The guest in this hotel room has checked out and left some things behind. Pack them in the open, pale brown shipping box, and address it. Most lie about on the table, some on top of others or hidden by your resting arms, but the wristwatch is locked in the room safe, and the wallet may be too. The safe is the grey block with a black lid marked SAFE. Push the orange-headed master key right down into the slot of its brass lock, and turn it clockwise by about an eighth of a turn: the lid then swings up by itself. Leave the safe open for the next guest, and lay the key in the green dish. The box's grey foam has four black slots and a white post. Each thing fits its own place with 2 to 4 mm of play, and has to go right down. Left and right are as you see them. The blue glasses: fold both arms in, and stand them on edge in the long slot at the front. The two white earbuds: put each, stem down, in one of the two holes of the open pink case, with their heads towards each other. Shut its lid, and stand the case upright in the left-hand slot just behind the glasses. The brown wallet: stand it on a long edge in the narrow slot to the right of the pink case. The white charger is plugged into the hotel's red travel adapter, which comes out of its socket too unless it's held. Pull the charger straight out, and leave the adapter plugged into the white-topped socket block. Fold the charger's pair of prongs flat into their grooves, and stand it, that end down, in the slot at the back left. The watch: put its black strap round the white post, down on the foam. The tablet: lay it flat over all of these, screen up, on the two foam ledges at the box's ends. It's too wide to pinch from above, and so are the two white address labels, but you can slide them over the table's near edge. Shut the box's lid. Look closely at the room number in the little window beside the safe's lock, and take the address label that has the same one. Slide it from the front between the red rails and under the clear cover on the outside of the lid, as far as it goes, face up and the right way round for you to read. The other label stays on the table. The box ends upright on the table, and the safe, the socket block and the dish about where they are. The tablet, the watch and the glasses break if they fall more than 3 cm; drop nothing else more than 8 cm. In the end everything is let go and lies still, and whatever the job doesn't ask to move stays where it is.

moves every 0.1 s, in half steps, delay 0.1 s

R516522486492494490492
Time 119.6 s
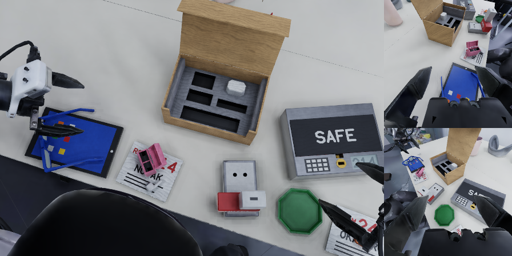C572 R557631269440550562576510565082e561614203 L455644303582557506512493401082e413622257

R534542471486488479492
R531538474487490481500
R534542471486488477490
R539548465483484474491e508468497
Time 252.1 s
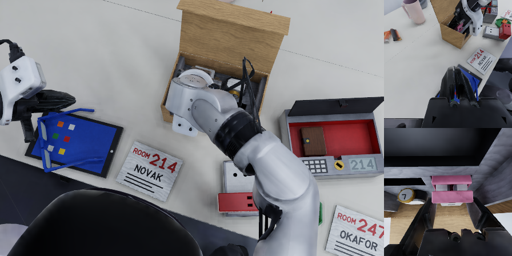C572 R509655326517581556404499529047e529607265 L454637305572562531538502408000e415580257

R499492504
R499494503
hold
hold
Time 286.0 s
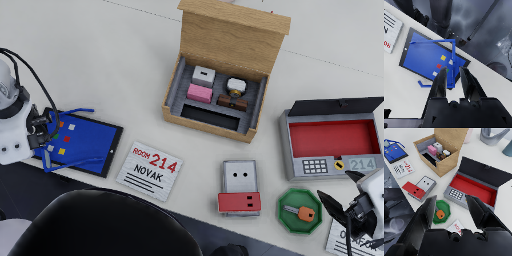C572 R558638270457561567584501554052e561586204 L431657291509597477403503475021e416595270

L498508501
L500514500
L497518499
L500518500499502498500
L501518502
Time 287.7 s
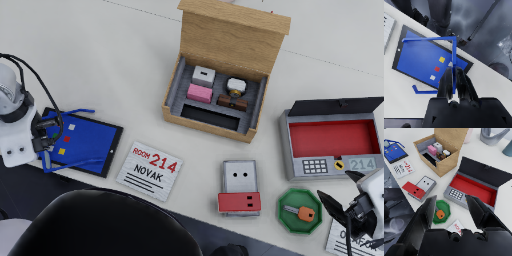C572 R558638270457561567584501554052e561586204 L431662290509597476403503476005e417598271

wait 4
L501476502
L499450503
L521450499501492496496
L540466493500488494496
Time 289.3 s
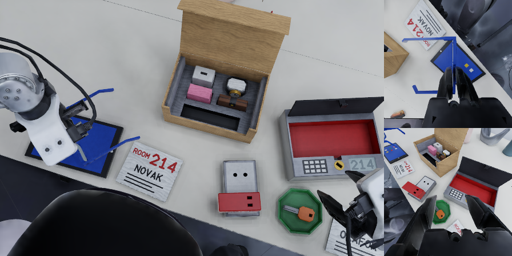C572 R558638270457561567584501554052e561586204 L453647289522597488416512447005e415590266

L575482497506472492496
L579486496506472492496
L583490496507470491496
L575490497507472491496
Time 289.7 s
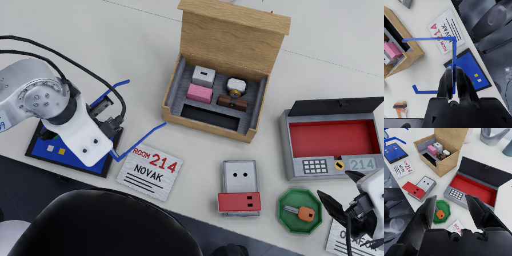C572 R558638270457561567584501554052e561586204 L467644289528596497428519433005e417591269

L573496498506470494496
L576500499508468493496
L570500499508470493496
L566504500509468495496e564540556
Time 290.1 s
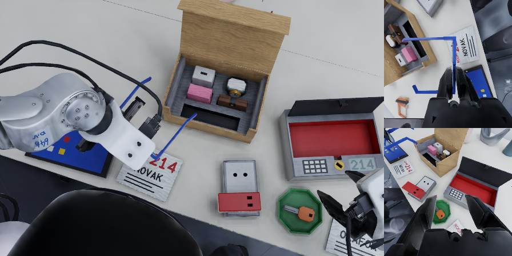C572 R558638270457561567584501554052e561586204 L479644288532595504439524424005e423594277

L573508502508468493496e584548560
L570506505510470492496
L563508510511466494496
L567512510511466494496
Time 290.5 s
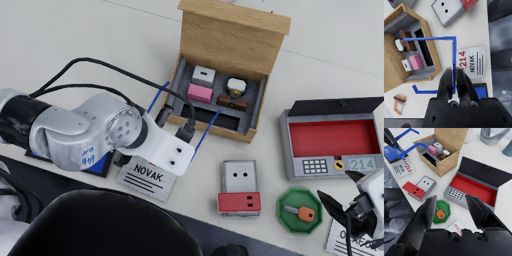C572 R558638270457561567584501554052e561586204 L494647286534593514455529416005e439602287

L556510508509472495496
L540512505506476498496
L542512500504482494496
L545512495502484495496
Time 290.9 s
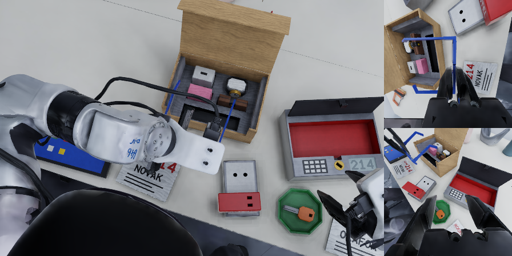C572 R558638270457561567584501554052e561586204 L502649287534591523468534411005e451605289

L537510498503488497496
L525504498504494499496
L518504502
L515508499e505480502
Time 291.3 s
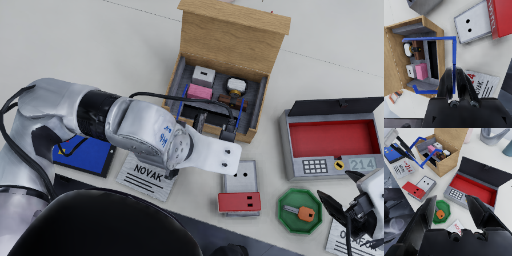C572 R558638270457561567584501554052e561586204 L507652288532591526475535410005e457607289

L519510500502502495496e505476502
L518510498
L515514495
L516510499
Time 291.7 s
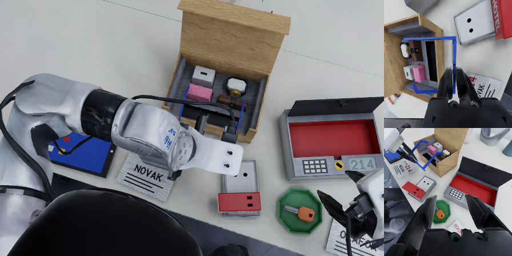C572 R558638270457561567584501554052e561586204 L508655288532591527476535409005e457604290

L517506500e509482501
L515502499e509480501
L511498496
L508498493
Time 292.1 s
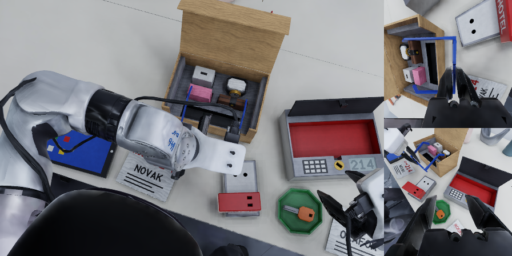C572 R558638270457561567584501554052e561586204 L509656288533590527476536410005e458603290

L508494497
L508494499
L508494499
L506496498
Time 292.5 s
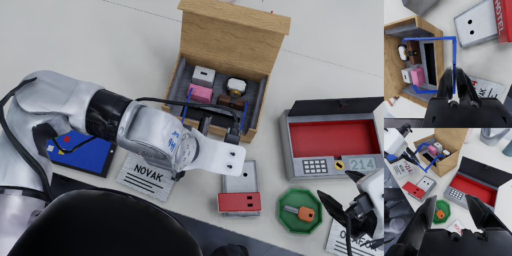C572 R558638270457561567584501554052e561586204 L510656288533590527476536410005e458603290

L504496499
L504498499
hold
hold
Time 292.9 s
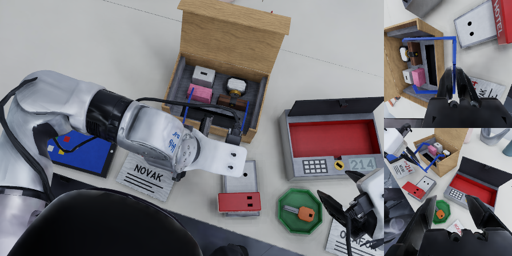C572 R558638270457561567584501554052e561586204 L510656288534590527476536410005e458603290

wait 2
L512498498
L523498494497500499496
L530496494
L529496498
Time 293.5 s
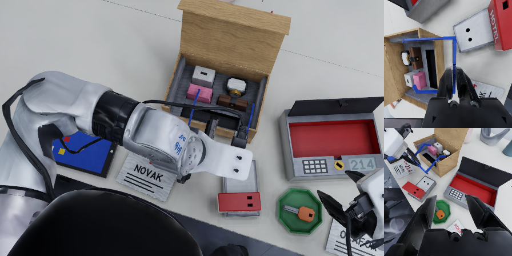C572 R558638270457561567584501554052e561586204 L513655287535590526474536410005e461602289

L530494502e530478496
L532494506e528476495
L529496511
L526498514
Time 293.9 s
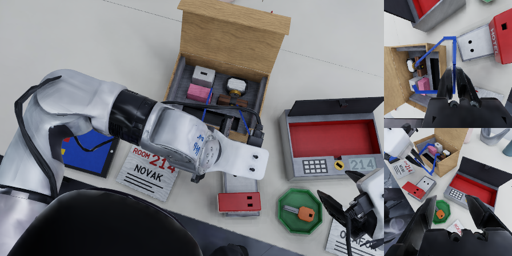C572 R558638270457561567584501554052e561586204 L519654286535590525474535410005e466599289

L522492526
L519492529
L515490531
L512490534
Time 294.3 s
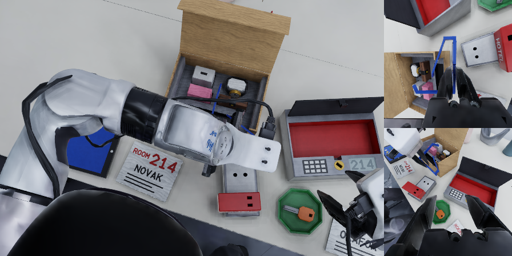C572 R558638270457561567584501554052e561586204 L523652290535590525475534410005e469597288

L507494525
L501498516
L485502499
L471504489
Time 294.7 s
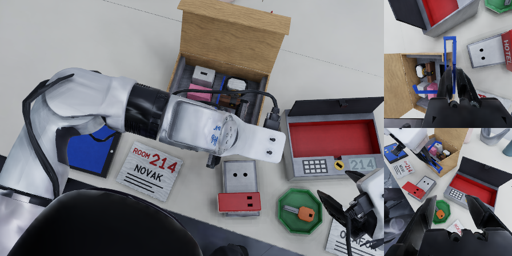C572 R558638270457561567584501554052e561586204 L524651292535590525475535410005e469596288

L453510487
L444512486
L441512489
L440514487
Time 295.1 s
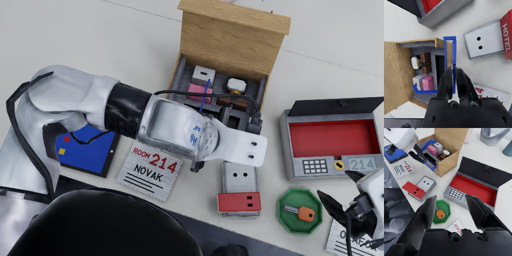C572 R558638270457561567584501554052e561586204 L516653291535590527476536410005e462598289

L440514487
L440514487
L452510491
L462506494
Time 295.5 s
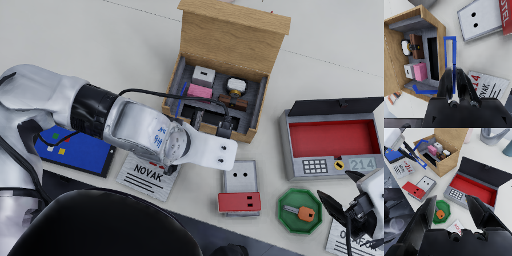C572 R558638270457561567584501554052e561586204 L506655290534590527476536410005e453599290

L467504503
L465504510
L467500516491500505496
L469496519481500507496
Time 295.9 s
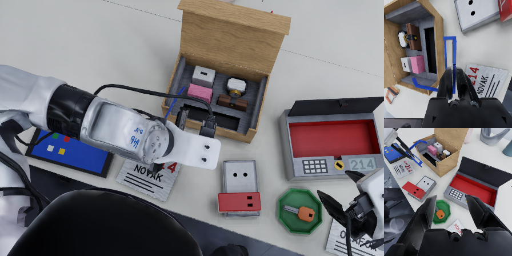C572 R558638270457561567584501554052e561586204 L500654291535590525476534409005e446597289

L476490523475500509496
L479490531474498509496
L485490531475498509496
L489492536479498507496
